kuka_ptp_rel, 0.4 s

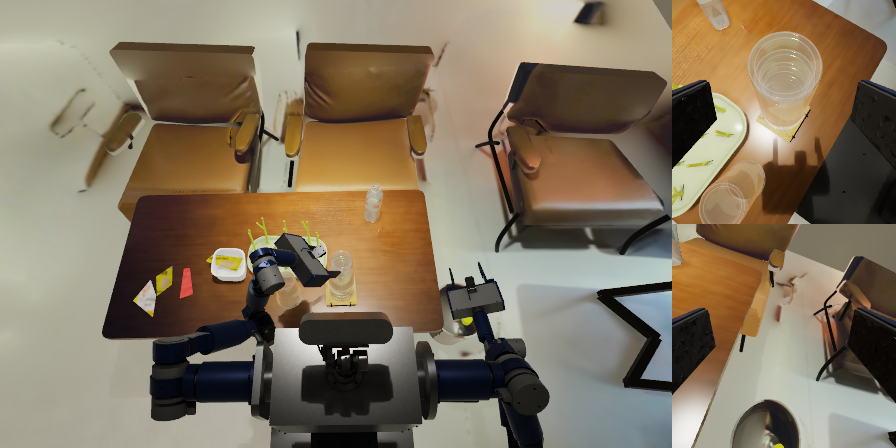R joints -137 69 120 -144 32 35 -14, 392 -413 172, 93 -4 -38, 9 -95 31, 86. L joints -116 -116 144 -130 -7 129 -10, 361 42 311, 31 -49 -82, -83 -56 2, 86. Camera -138 11 1414, 50 0 -87, -1 -100 -1

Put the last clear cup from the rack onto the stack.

L: PTP_REL {A1 -2.49, A2 -1.86, A3 -1.66, A4 -2.18, A5 -1.46, A6 4.89, A7 -0.95}
L: GRIP(86.0)
